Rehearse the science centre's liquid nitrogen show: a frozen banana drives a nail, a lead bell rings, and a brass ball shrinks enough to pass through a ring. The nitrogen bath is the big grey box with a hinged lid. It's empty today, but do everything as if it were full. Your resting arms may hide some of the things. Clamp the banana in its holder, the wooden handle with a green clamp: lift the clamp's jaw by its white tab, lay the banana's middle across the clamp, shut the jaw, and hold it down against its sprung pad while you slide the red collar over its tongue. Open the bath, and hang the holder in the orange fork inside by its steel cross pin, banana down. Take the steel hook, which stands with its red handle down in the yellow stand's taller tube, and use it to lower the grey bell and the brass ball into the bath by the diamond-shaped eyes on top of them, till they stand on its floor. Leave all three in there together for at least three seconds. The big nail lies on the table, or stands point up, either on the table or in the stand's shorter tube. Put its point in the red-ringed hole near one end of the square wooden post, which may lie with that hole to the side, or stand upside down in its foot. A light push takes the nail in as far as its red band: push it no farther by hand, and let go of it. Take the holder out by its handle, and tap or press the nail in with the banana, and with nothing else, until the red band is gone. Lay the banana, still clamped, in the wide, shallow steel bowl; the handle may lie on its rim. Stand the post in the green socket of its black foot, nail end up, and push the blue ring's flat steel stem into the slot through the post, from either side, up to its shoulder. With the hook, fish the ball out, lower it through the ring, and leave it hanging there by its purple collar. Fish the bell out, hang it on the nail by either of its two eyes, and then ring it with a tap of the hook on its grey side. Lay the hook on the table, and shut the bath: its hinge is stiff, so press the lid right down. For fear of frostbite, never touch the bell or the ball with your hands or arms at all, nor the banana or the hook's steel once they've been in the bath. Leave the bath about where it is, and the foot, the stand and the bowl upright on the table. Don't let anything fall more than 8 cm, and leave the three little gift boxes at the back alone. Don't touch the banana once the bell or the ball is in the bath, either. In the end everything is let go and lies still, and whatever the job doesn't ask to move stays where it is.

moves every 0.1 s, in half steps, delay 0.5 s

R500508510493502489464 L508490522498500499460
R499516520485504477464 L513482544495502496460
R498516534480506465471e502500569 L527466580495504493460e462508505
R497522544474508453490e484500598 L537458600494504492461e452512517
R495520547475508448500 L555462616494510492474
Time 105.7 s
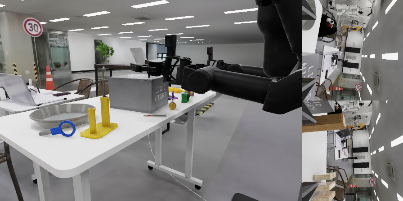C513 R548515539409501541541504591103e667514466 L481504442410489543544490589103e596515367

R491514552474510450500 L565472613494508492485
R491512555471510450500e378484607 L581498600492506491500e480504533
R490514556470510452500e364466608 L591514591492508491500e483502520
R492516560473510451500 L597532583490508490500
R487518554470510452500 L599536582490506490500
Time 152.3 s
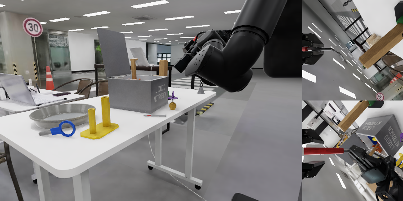C513 R566477513402511485502427432036e698438524 L547490501492503600426433496009e546507365

R460506492
R468504494
R483500499
R494498501
R499496502
hold
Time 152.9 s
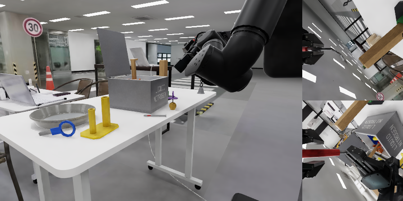C513 R557479512402511485502426433036e692442529 L547490501492503600426432496009e546507365

hold
hold
R500500500500500500471
R500500500500500500471
R500500500500500500481
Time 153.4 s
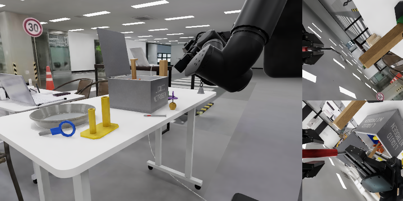C513 R555479512402511485502426433036e689443531 L547490501492503600426432496009e546507365

R500502500500500500490
R500502500500500500490
R500500500500500500490
R500500500
hold
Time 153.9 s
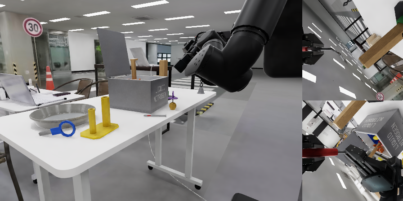C513 R555479511402511485502426433018e689443531 L547490501492503600426432496009e546507365

hold
hold
L500498500500500500526
L500498500500500500526
L500500500500500500522
L500504500498500499506
L500504500
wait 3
L501500480
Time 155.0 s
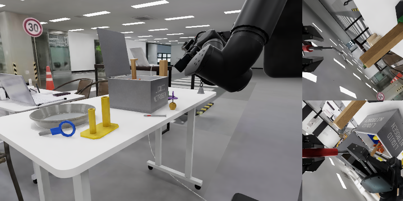C513 R555479511402511485502426433018e689443531 L547490501492503600426432496033e546507363

L503500459
L502500434499500502500e523492431
L504500420497500503500e529484415
R514506517506502492490 L476512416482504522500
R530514533514504486490 L453520419467512537500
R551518558526510478490 L434518422462512546500
R568524572533512470490 L434514422463514548500e454406431
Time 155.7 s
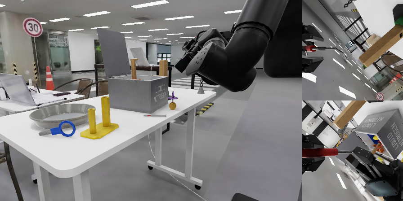C513 R555479511402511485502426433018e690443530 L547489494492503600427432497033e544503356

R576522581535512467490 L436516424462514549500e465402435
R576522584536512465490 L433520424462512546500
R576522586538514467490 L436518424462514546500
R578522585538514467490 L434520422461514548500
R580526585536514465490e517458470 L432524423461514548500
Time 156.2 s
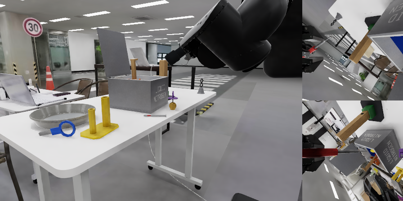C513 R567485523406532495484441421018e698437524 L535495471497532595454415527033e536483336

R579528583536512465490e509458476 L434524422459514547500
R565542572530510470490 L434524422459514547500
R550552562523510475490 L434522422459514547500
R525556536513506485490 L434522422459514547500e503382515
R503554515502502494490 L436524421460514545500e505396519
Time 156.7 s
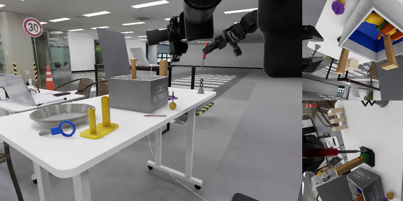C513 R585491543419556518463475411018e706430516 L520500454490558581492418557033e530455326

R497534503 L438524421459514544500
R502514501 L438526418459512544500
L440526422459514544500
L441526420460512542500
L453522438469510531500
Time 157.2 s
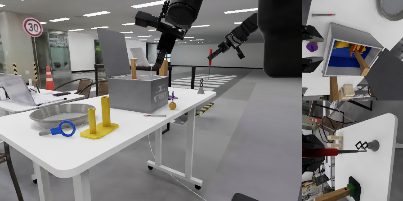C513 R594504556431564534455499411018e705426516 L502506432468576557533453582033e529424327

L465520451477506522500
L483510473487504513500e498502499
L496506489e502506494
hold
hold
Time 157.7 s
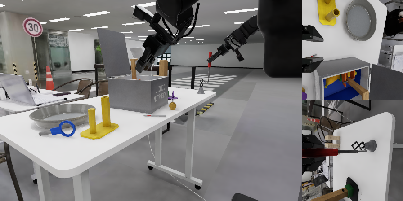C513 R594504556432565534454499411018e704427517 L487510415445575537552495585033e529413331

hold
hold
R488498511
R478498521
R471490528500498500490
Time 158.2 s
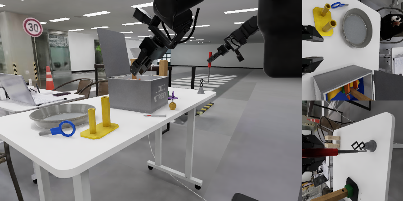C513 R594505556432565534454499411018e703428518 L486512413443574535553500585033e529412332

R473486530
R478476526
R483470520
R485456509
R484448497
R475430487504498501490
R467418480504496501490
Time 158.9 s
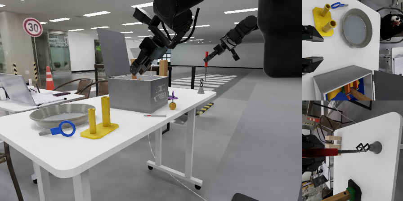C513 R589503562432565533455498411018e701430521 L486512413443574535553500585033e529412332

R447408469503490503490
R438406465502488504490
R427402460502490504490
R424402458503490503490
R419402451502488504490
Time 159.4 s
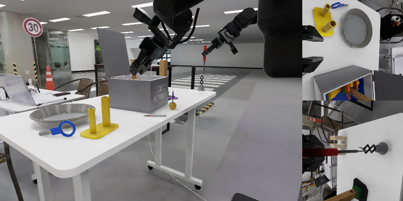C513 R583488560432566532457499410018e696432525 L486512413443574535553500585033e529412332

R420404452502488504490
R419406451502488504490
R417406450502488504490e369524539
R416408448502488504490e365508528
R415412446499488504490
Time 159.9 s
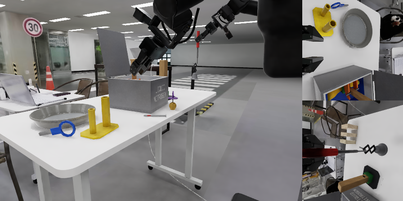C513 R566466548430566526465499406018e680438535 L486512413443574535553500585033e529412332

R415422443500488503490
R411428442502488501490
R407446436502488501490
R406456435502488501490
R403478435500488500490
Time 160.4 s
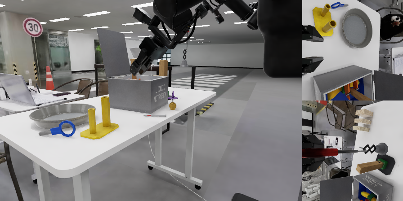C513 R548448537427565520473499404018e653440542 L486512413443574535553500585033e529412332

R401488434500488500490
R401506431500488500490
R402516430500488500490
R405528432500488500490
R407534434500486500490
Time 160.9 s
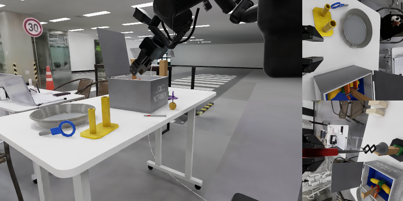C513 R521436520425565511484499401018e623433538 L486512413443574535553500585033e529412332

R416546438498486499490
R422556441498486499490
R434558451500488500490
R442556457500488500490
R457546470500492497490
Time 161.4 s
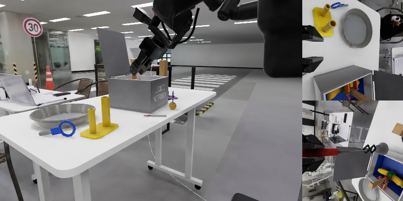C513 R498441505423564504494499400018e604432528 L486512413443574535553500585033e529412332

R469538477500494497490
R482518485
R489506491
R495498496e503486503
R498496499e506486505
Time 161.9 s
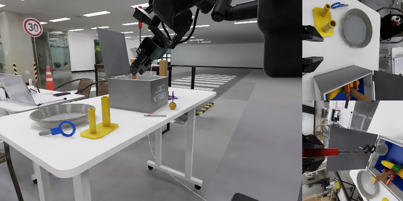C513 R482454493424565496504499400018e593435519 L486512413443574535553500585033e529412332

R501494506
R500496500
R500496500
hold
hold
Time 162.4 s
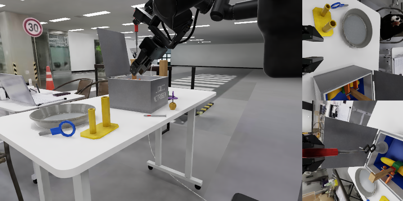C513 R479457491424565495506499400018e591434517 L486512413443574535553500585033e529412332

hold
hold
hold
hold
hold
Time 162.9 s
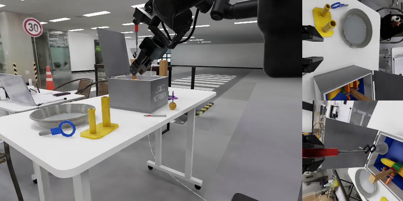C513 R479457491424565495506499400018e591434517 L486512413443574535553500585033e529412332

hold
R500518500
R500534500
R502566501500500500490
R502582501
R504606501500500500490
R504616498
R505616497e514550509
R504604495e512540505
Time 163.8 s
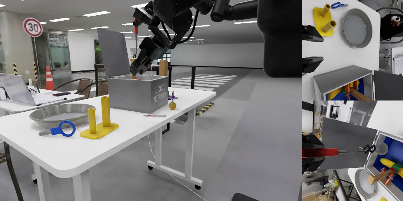C513 R479462491423564495506499400018e593438518 L486512413443574535553500585033e529412332

R503578500
R504560495
R503540497
R501532498
R501528498
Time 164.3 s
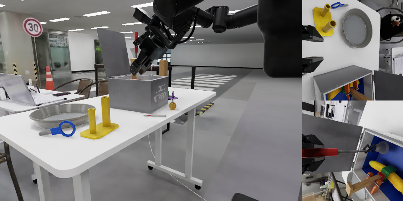C513 R479487492422563495505499400018e596450521 L486512413443574535553500585033e529412332

R501528498
R515526494
R527524489
R534512487
R534500484
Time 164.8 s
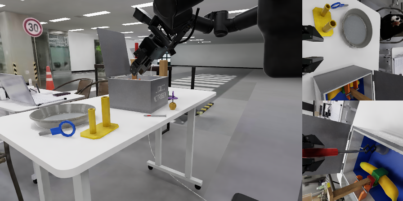C513 R479496491423563495506499400018e597456521 L486512413443574535553500585033e529412332

R520464491
R509436495
R503398500
R504382498
R533394478502494501490
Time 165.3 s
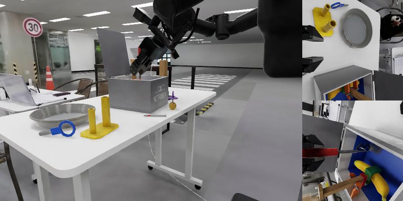C513 R485499489423564495505499400018e600456523 L486512413443574535553500585033e529412332

R564414460502490501490
R590462447502486501490
R599492439502486501490
R605528436500484500490
R602540436500484500490
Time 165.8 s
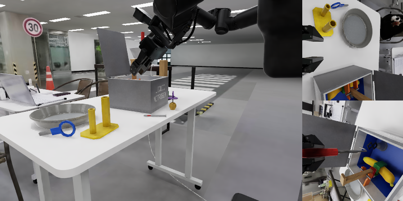C513 R489477486423564494507499400018e602451526 L486512413443574535553500585033e529412332

R602556439498486499490
R599560437498486499490
R591576443500486497490
R585588448500486497490
R566598461500490497490
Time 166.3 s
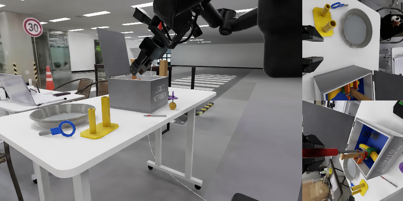C513 R514476472424564485519500402018e611454532 L486512413443574535553500585033e529412332

R548602470498494499490
R527590483
R514576493498498496490
R504540498
R504516498
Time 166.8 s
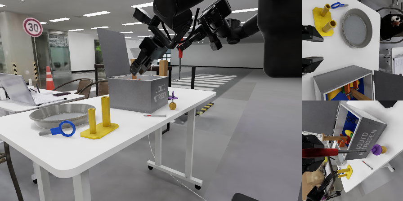C513 R535496459426563478529501404018e623467534 L486512413443574535553500585033e529412332

hold
hold
hold
R486504504500498497490
R471504507
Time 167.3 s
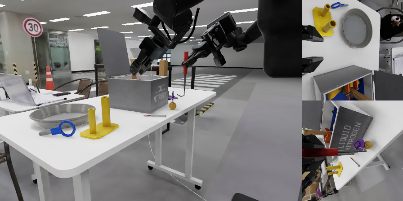C513 R537507457427564476531500405018e628474532 L486512413443574535553500585033e529412332

R461496509
R461492509
R468480507
R476472504
R485460503
R492452506
R494432513
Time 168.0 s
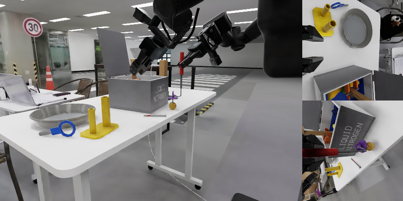C513 R531508459428564475531499405018e625473532 L486512413443574535553500585033e529412332

R493414518
R488394527500504503490
R488382534502506504490
R480376540502508504490
R474376544502508504490e479432503
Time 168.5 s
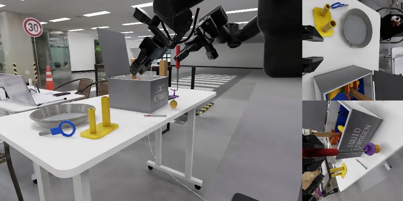C513 R529498459429565475532498405018e620466532 L486512413443574535553500585033e529412332

R459384544502510504490e468436494
R444392539502514504490
R427438538502518501490
R417478535502520501490
R419510535500518500490
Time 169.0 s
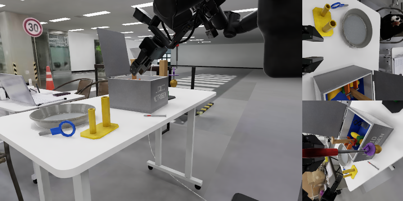C513 R526470467428565478527498404018e615452534 L486512413443574535553500585033e529412332

R425514531500516500490
R443518528500514500490
R459516521500510500490
R474510515
R485504509
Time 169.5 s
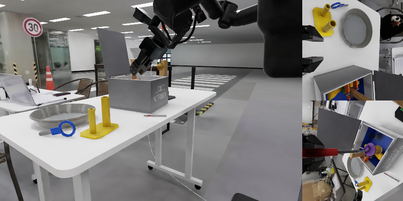C513 R506458478424564491511499401018e606442530 L486512413443574535553500585033e529412332

R495500503
hold
hold
hold
hold
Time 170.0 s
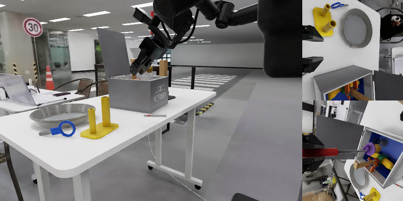C513 R499461482424564495505499400018e602443527 L486512413443574535553500585033e529412332

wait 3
R499516502
R499534502
R501564498
R501580498
R503602497
R504612498
R507612495
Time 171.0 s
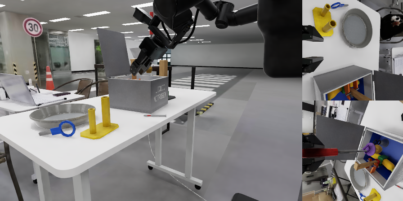C513 R498463482423564496505500400018e603445527 L486512413443574535553500585033e529412332

R505600497
R505574497
R505556497
R503538497
R503532500
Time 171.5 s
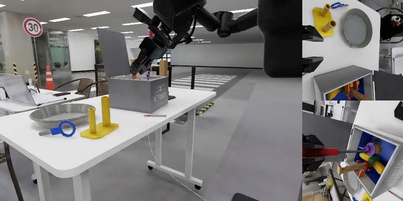C513 R498487482423564496505500400018e606456528 L486512413443574535553500585033e529412332

R503526500
R503526500
R515524494
R529522490
R534510487
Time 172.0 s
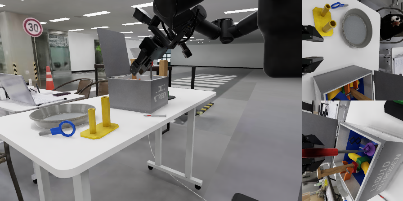C513 R498500482423564495506500400018e608464527 L486512413443574535553500585033e529412332

R536498485
R523460491
R510430498
R502394504e485464506
R506380502e483454504
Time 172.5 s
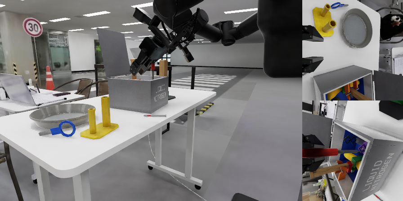C513 R502504480424564496505500400018e610466528 L486512413443574535553500585033e529412332

R539408532
R570446566
R592484586502506501490
R596500582
R600510580498504499490
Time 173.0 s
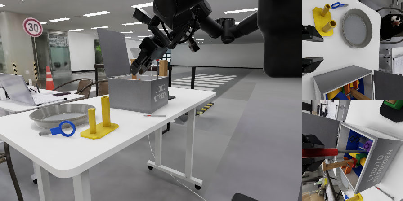C513 R506486479424565495506499400018e614462531 L486512413443574535553500585033e529412332

R602508584500506500490
R602506584
R600508583501506498490e635480500
R600508586501506498490e638470487
R602510584501506498490
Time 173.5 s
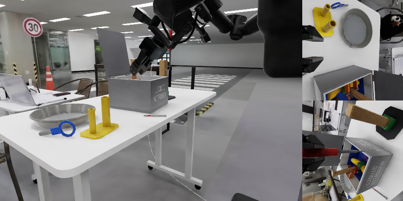C513 R530480500423564497503499400018e639456539 L486512413443574535553500585033e529412332

R597508580501506498490
R591510572500506497490
R571510559
R558510546
R532508521
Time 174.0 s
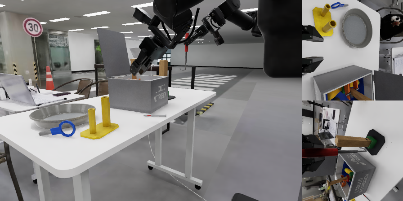C513 R552481519423563499500499400018e668449539 L486512413443574535553500585033e529412332

R512508507
R501504498
hold
hold
hold
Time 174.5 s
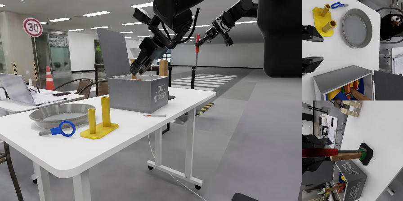C513 R568481532423564501497499400018e690434531 L486512413443574535553500585033e529412332

L525500505503500503521
L548502508505502507521
L585508523508504509514
L604512537511504512500
L610516562514506509500
L597514580514504509500
L575508601514502509500e595814472
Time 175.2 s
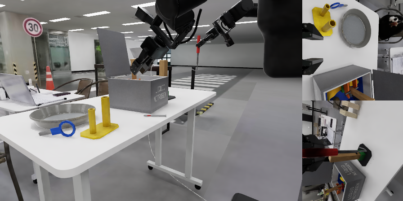C513 R568482532423564501497499400018e691433530 L490511414441572537554501584051e529419330

L558502612514500509500e604796537
L548496630514502511500e578740601
L545496633515504510500
L539500626512504510500
L539506623509506508500
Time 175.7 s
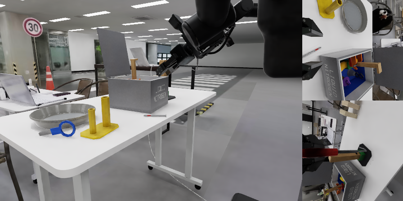C513 R568482532423564501497499400018e691433530 L514515431434560545557501582053e534462330

L536506623508506509500
L531506622508504512500e551560617
L527508624510504510500e553548611
L524512621509504508500
L513508622507504511500
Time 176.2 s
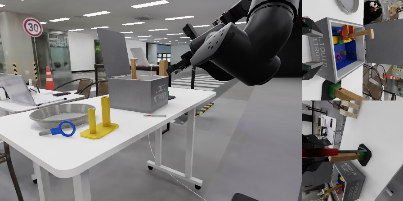C513 R568482532423564501497499400018e691433530 L524515463430549552559499581053e550504352

L509506624508504512500
L499504621508504512500
L494506617508506512500
L488504594507504511500
L488504568504502508500
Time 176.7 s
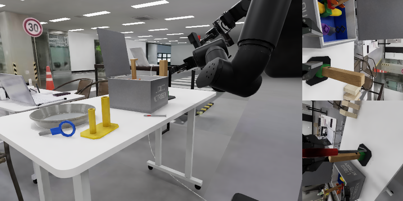C513 R568482532423564501497499400018e691433530 L529516494427537558562499579053e557513379

L492502535e483486530
L498500512e481490510
hold
hold
hold
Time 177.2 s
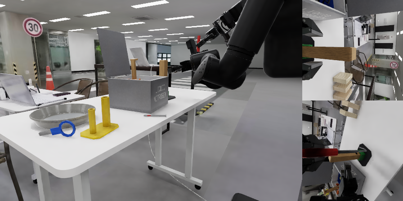C513 R568482532423564501497499400018e691433530 L527517517426527562564499577053e557511396

hold
hold
hold
hold
L485504511
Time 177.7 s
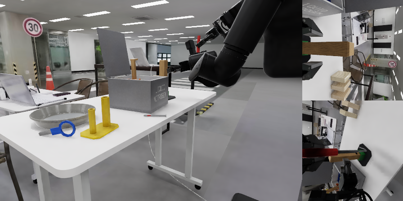C513 R568482532423564501497499400018e691433530 L527517518426526562564500576053e555509400

L471508523
L460510529
L458510532e470476530
L463510529e466474529
L470504524
L486502514
L498500506
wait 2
